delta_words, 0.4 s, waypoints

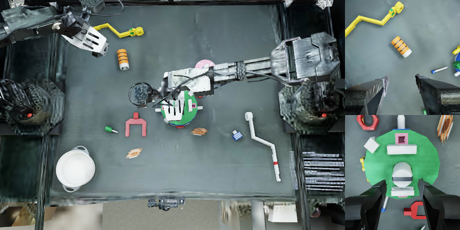R 7 917 259, -2 100 -1, 4 -1 -100, 49. L -228 809 405, 24 96 15, 85 -14 -50, 40. Camera 990, 0 97 24, 100 0 0

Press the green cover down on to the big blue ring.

R right 14 up 1 near 2 ccw 1 tipright 1 L left 1 near 1 tipaway 0 open 1
